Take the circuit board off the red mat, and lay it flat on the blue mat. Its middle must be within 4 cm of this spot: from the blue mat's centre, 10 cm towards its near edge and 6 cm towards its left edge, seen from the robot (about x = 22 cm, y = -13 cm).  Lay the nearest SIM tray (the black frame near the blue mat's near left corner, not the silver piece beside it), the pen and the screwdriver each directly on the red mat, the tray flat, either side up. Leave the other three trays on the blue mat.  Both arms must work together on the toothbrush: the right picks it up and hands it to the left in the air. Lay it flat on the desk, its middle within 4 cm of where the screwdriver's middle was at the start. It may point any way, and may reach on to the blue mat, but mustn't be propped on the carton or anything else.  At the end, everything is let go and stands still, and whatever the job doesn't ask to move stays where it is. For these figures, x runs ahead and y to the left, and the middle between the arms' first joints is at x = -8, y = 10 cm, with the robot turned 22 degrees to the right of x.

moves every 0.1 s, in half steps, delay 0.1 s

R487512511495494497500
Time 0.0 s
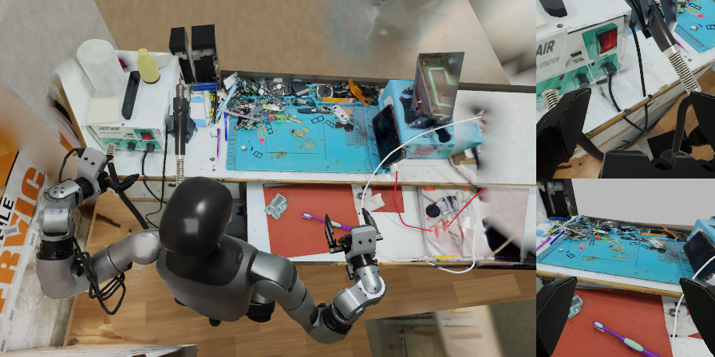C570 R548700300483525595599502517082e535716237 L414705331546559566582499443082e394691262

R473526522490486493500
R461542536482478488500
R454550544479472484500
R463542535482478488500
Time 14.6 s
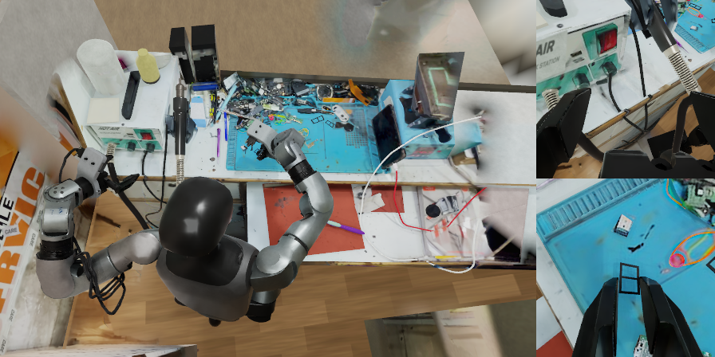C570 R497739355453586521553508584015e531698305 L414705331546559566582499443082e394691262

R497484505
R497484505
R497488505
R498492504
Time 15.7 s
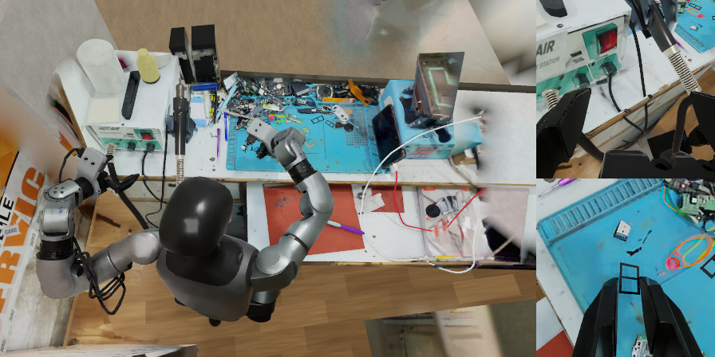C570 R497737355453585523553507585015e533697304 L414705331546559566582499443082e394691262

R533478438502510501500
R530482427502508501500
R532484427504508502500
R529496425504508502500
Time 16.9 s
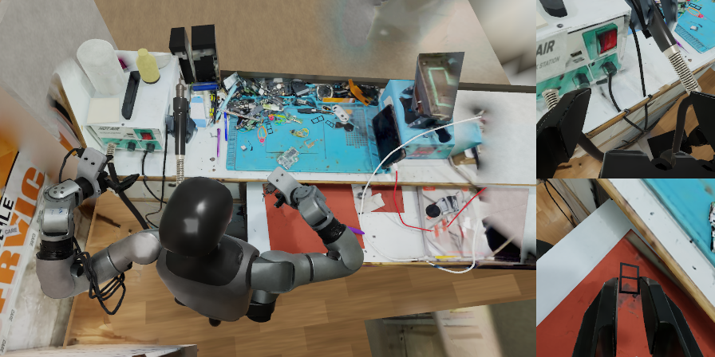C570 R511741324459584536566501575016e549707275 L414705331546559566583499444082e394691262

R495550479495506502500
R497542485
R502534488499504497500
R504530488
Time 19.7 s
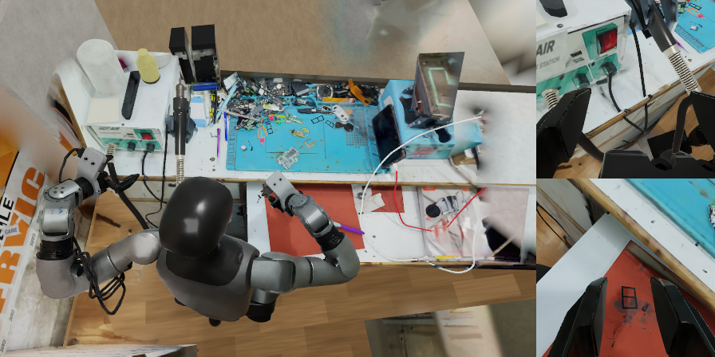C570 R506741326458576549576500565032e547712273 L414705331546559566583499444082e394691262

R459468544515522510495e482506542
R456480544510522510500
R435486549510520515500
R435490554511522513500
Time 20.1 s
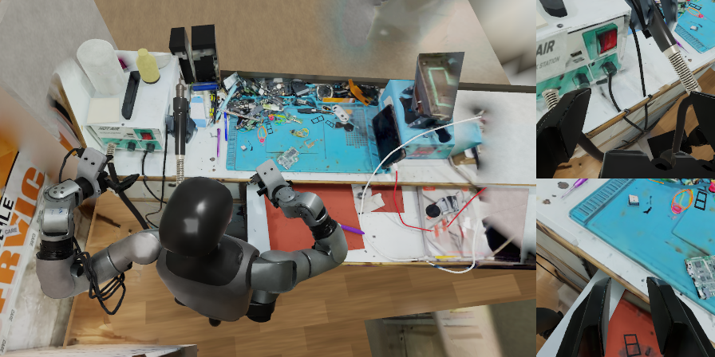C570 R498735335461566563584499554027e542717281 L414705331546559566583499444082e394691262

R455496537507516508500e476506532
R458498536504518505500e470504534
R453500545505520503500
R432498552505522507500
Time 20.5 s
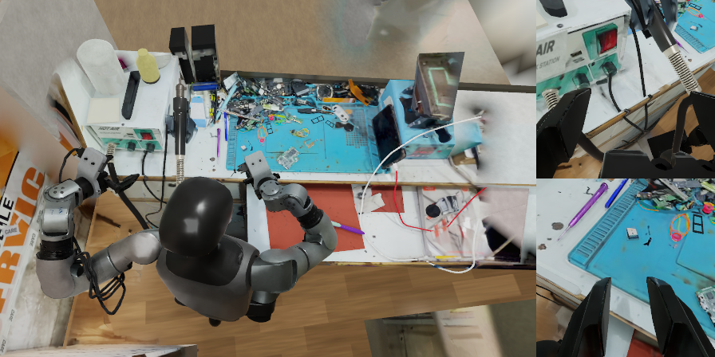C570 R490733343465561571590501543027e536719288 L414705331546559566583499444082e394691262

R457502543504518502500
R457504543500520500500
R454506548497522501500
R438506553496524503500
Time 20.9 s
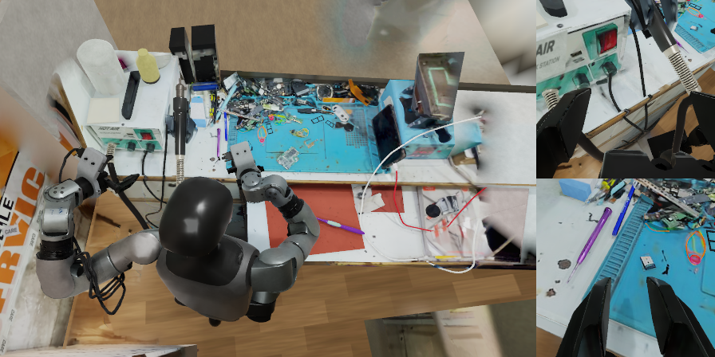C570 R480734351472560575595504532027e526721296 L414705331546559566583499444082e394691262

R460508542498520499500
R467508537498518499500
R467506532497516501500
R462504532497514501500
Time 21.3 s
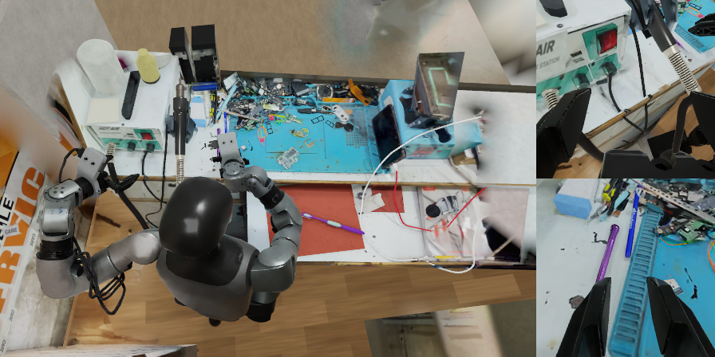C570 R473736358481562576598506520027e515720301 L414705331546559566583499444082e394691262

R470504527497512501500
R477502522498508499500
R481498515
R486500509
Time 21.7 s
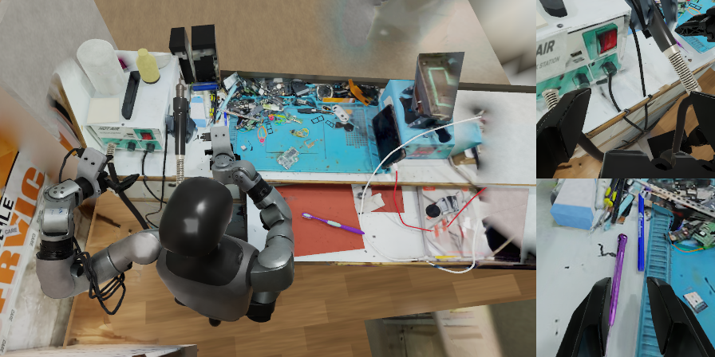C570 R469738362487565575599507512027e509718304 L414705331546559566583499444082e394691262

R487502502
R487502500
R488506498
R489506499
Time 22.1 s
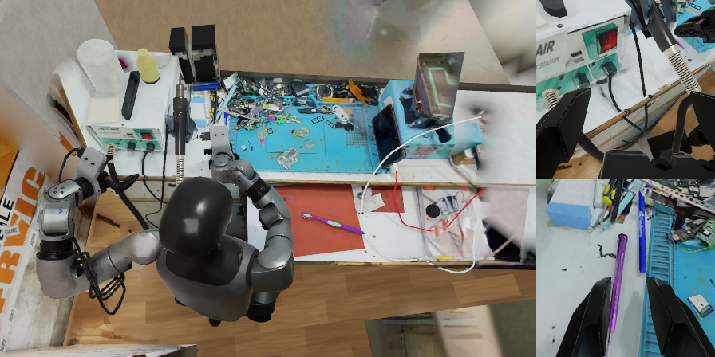C570 R468739363487565575599506511027e508718304 L414705331546559566583499444082e394691262

R489506499
R488502501
R488498501
R489494499
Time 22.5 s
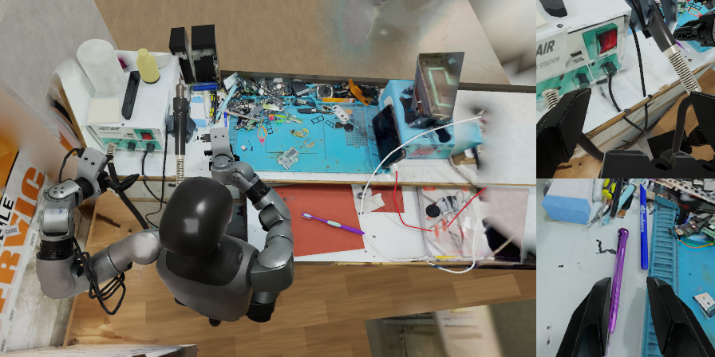C570 R468742363487565575599506511027e508719303 L414705331546559566583499444082e394691262

R489492499
R489492499
R489492499
R491492500
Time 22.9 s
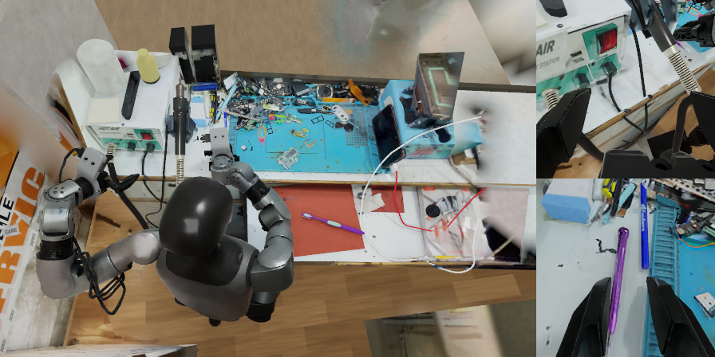C570 R468742363487565575599506512027e508719303 L414705331546559566583499444082e394691262

R493494501
R496494500
R497496501
hold
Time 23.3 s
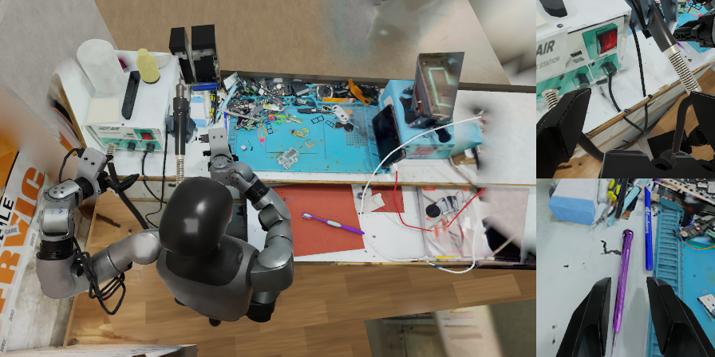C570 R467741363486564576599506513027e508719303 L414705331546559566583499444082e394691262

hold
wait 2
R498508499500506500500
R496518500498510499500
R497524501498508499500
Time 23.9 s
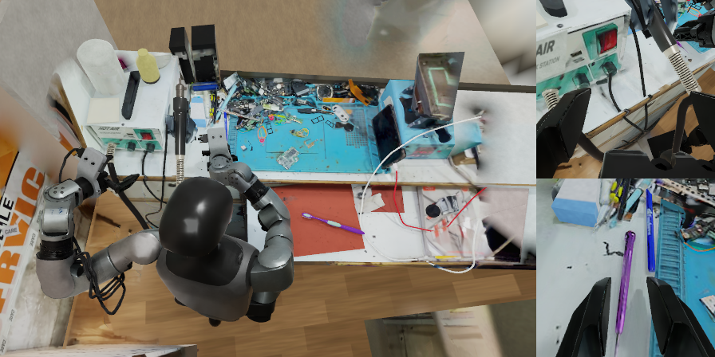C570 R466741363486563576599507512027e507719303 L414705331546559566583499444082e394691262

R504528500
R503520499
R503512499
R503508499498502499479
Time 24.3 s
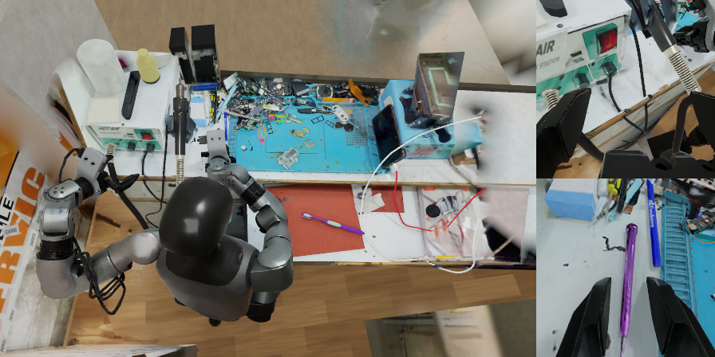C570 R466744363489564576599506510027e506720302 L414705331546559566583499444082e394691262

R503506499500502500479
R503506499500502500490
R504506497
R502506496
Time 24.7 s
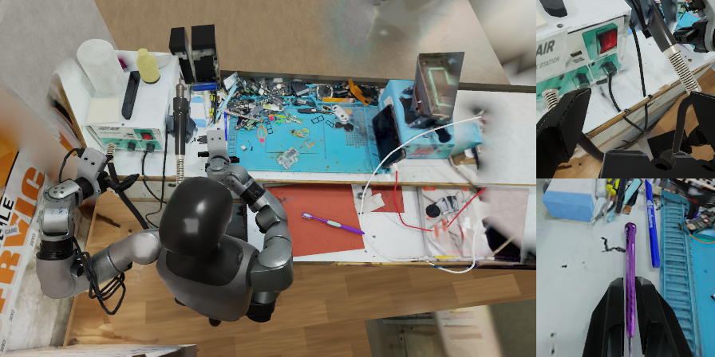C570 R466744363489563577599506509008e506720302 L414705331546559566583499444082e394691262

R502506496
R502494496
R504482497
R503464499
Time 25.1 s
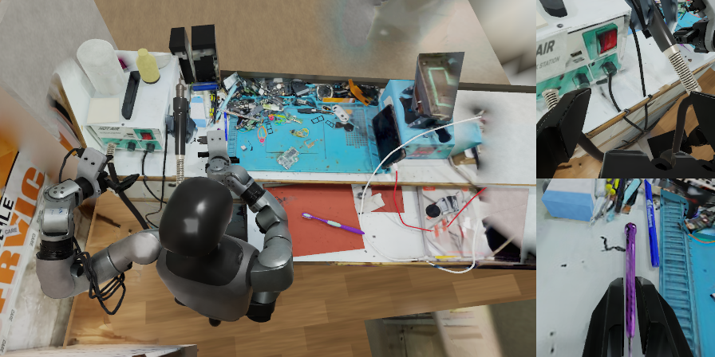C570 R466744363490563577599506509008e506720302 L414705331546559566583499444082e394691262

R503448504
R500456504
R497476501
R497488501
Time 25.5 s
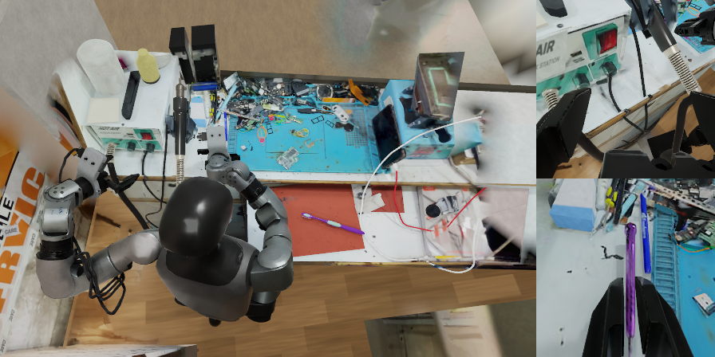C570 R467739363490564576599505509008e506718304 L414705331546559566583499444082e394691262

R496490503
R496490503
R496490503
R497492501
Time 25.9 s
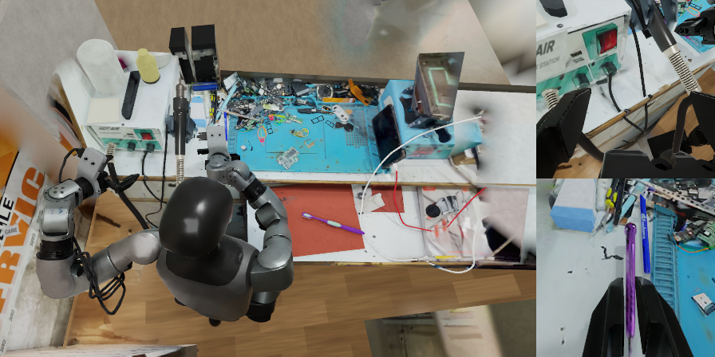C570 R467738363490564576599505509008e506718304 L414705331546559566583499444082e394691262

R499494502
hold
hold
hold
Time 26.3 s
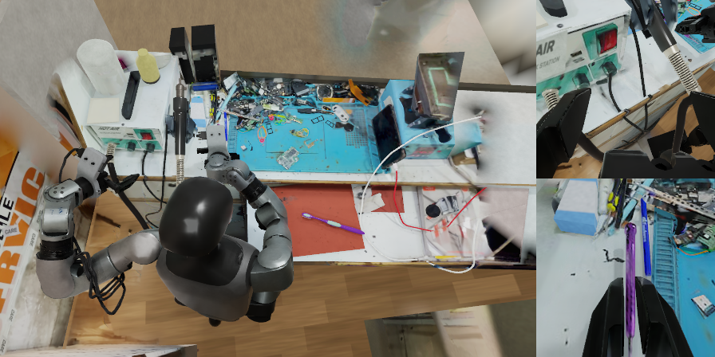C570 R466737363489564577599506509008e507718304 L414705331546559566583499444082e394691262

hold
R518498483504492500500
R536494467509484500500
R550490449513474500500
R546486443512468502500
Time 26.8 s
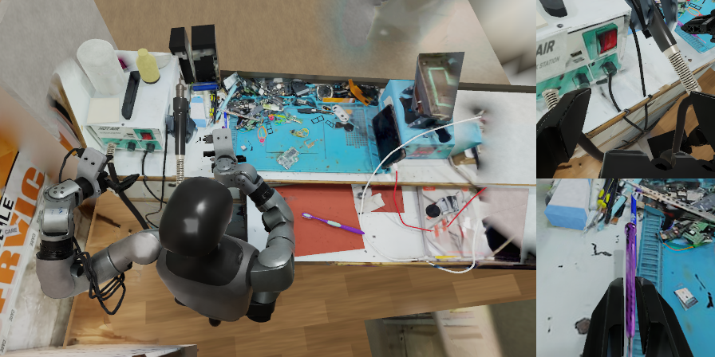C570 R472737360487561578599506513008e512720301 L414705331546559566583499444082e394691262

R544486442514468503500
R544488442512470504500
R547490441512470504500
R552490441512470504500
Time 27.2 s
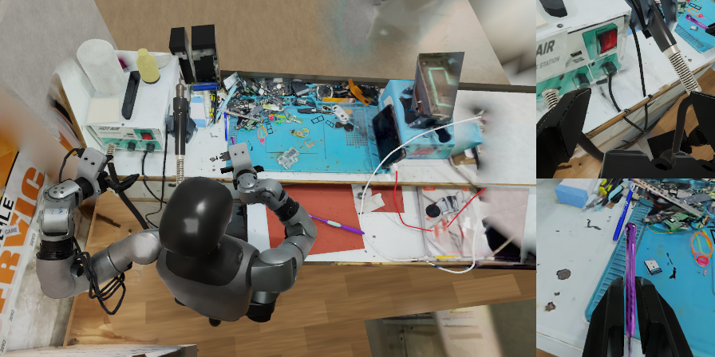C570 R481736350472556578595505530008e527723293 L414705331546559566583499444082e394691262

R535492460509480505500
R536492462507482504500
R542494459507478504500
R564498448507478499500
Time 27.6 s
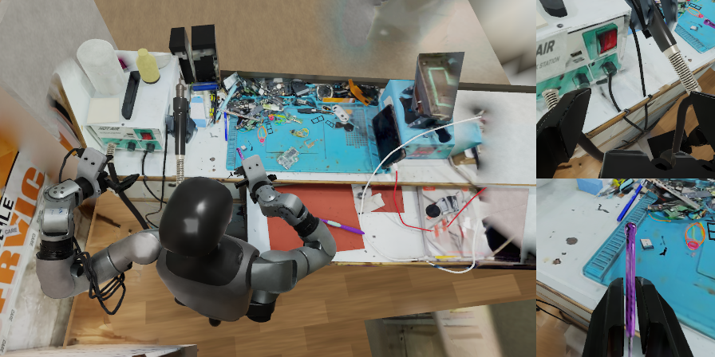C570 R488736342460552575590506544008e538721281 L414705331546559566583499444082e394691262

R538492466508484502500
R536490467508482502500
R542496459505480503500
R565504446504478497500
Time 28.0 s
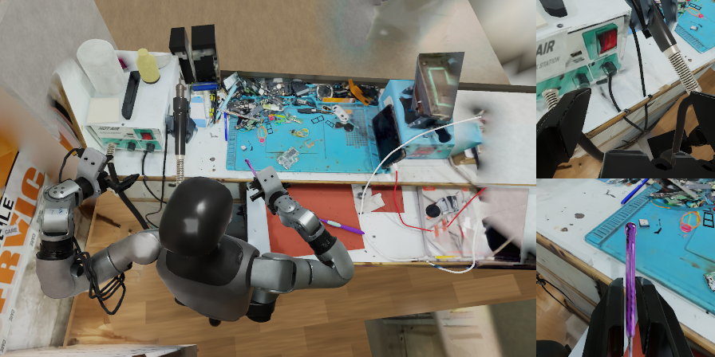C570 R496736333450551570583506555008e546715268 L414705331546559566583499444082e394691262

R540492467507484499500
R539492469508484498500
R545502458505482496500
R562514443499480493500
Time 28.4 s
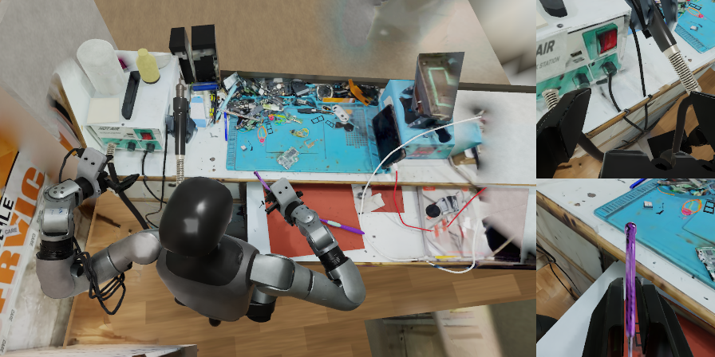C570 R503737325442550564577506564008e549708255 L414705331546559566583499444082e394691262

R543502466504484493500
R543506466504484493500
R545518454502482492500e485492460
R555532439498480490500e482494454
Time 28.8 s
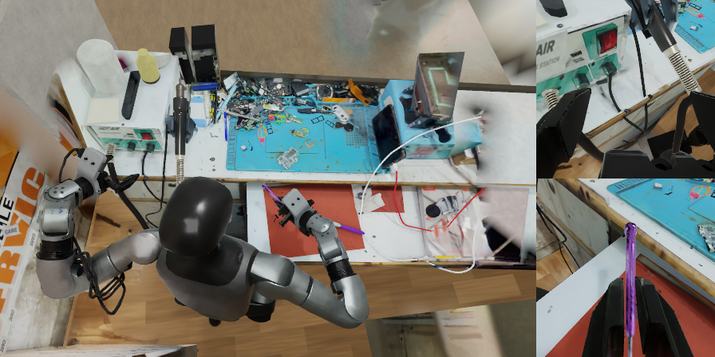C570 R510739317437551558569505572008e548703246 L414705331546559566583499444082e394691262

R540522458500486491500
R532530465498486490500
R527536467498486492500
R526544464495488493500
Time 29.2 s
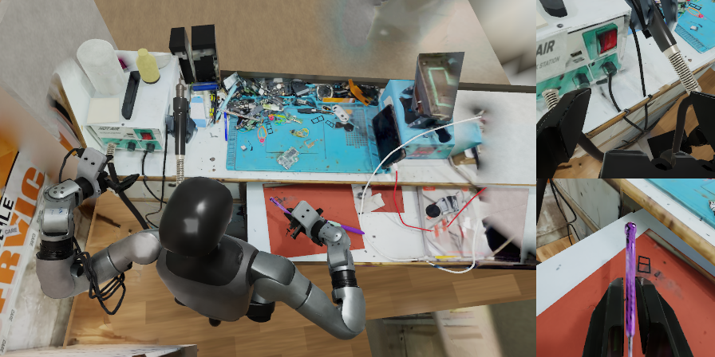C570 R516743310433553552562501579008e545703241 L414705331546559566583499444082e394691262

R522540467494490494500
R518534471493492496500
R514530478493494496500
R510526481495496497500
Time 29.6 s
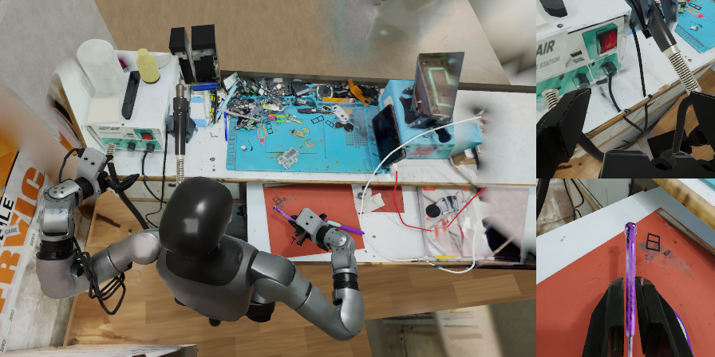C570 R519748306431555547557500582008e545705241 L414705331546559566583499444082e394691262

R508524484495498497500
R508522484495498497500
R508522486495498497500
R507522488
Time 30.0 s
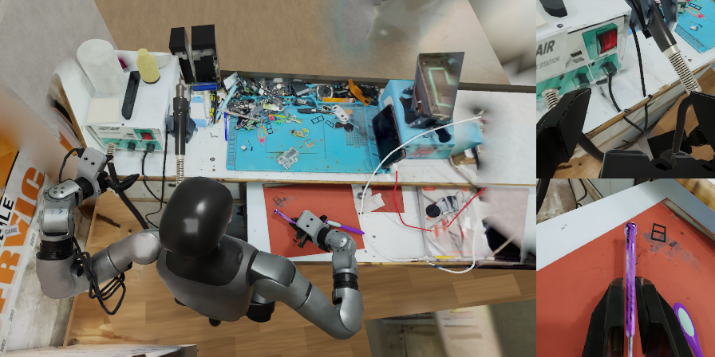C570 R520750305431556545554499584008e544706241 L414705331546559566583499444082e394691262

R506522489
R507518488
R507512488494502499519
R504508488496502500519
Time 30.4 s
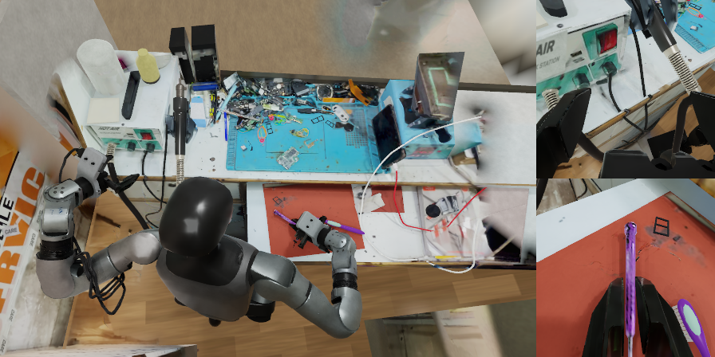C570 R520752305431557545554499584011e544707242 L414705331546559566583499444082e394691262

R504508488496502500513
R504508488
R504508488494502499500
R505508491
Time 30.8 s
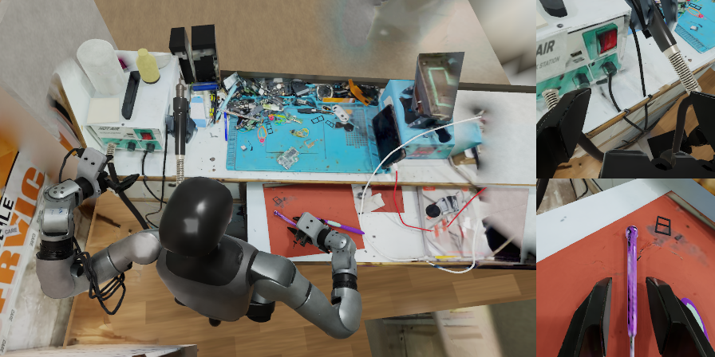C570 R520753304431557545554500584026e544707241 L414705331546559566583499444082e394691262

R505504496
hold
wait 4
R499476506500502500500
R496454512498506499500
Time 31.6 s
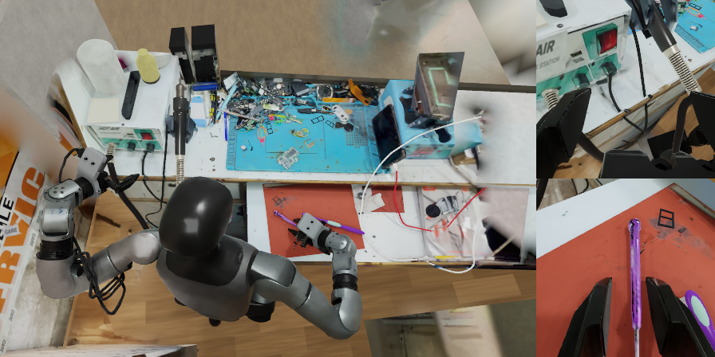C570 R521753303432558544555501584026e544706241 L414705331546559566583499444082e394691262

R482432542497514496500
R471422571497522494500
R463438582495524493500
R462460575491524495500
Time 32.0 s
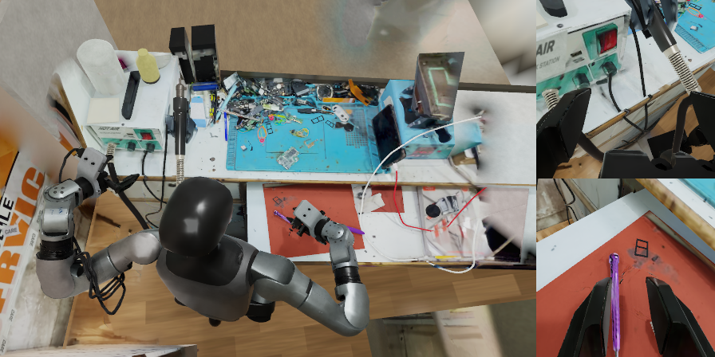C570 R518742312438561549562500579026e548700245 L414705331546559566583499444082e394691262

R464478567490524497500
R464492558486524497500
R461500556484524496500
R460506554484522496500
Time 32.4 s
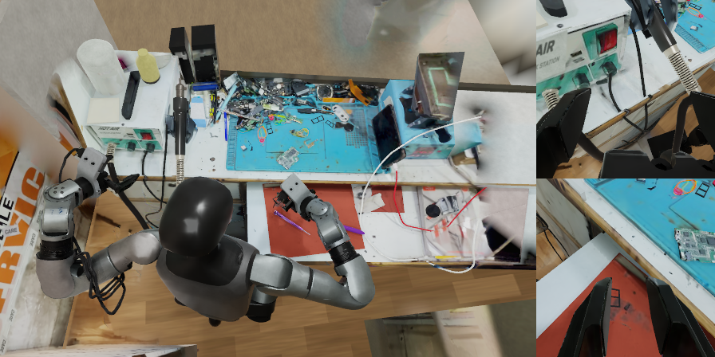C570 R512735327447563557572498569026e551701259 L414705331546559566583499444082e394691262

R459512551482522495500
R462514554483522493500
R461510556486522492500
R461510556488522493500e450526598
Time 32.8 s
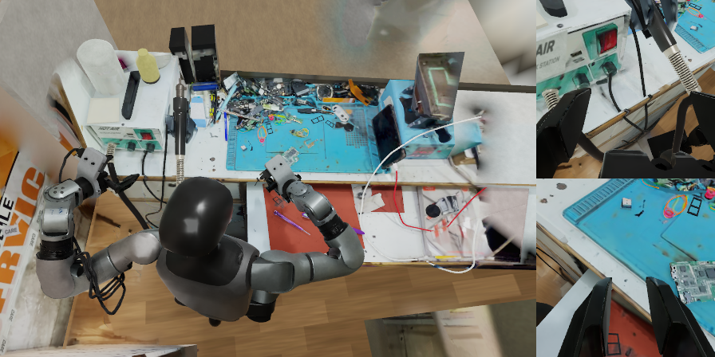C570 R503734338455567559580501560026e548707278 L414705331546559566583499444082e394691262

R457508559490524493500
R456504561492524494500
R455502562495522493500
R454502564497522494500
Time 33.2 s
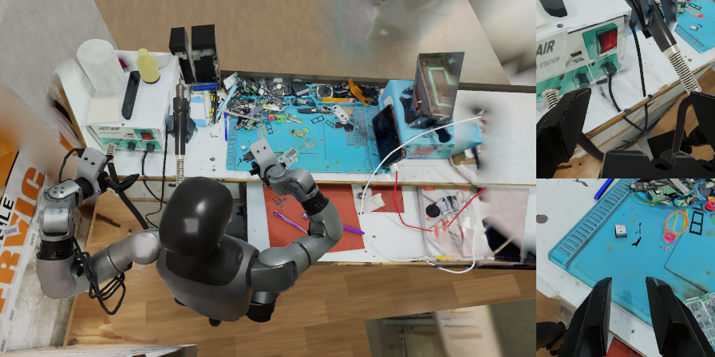C570 R494735348465571561587501549026e538710294 L414705331546559566583499444082e394691262

R449500566498522495500
R448500568500524496500
R448502568501524494500
R450500568502524492500
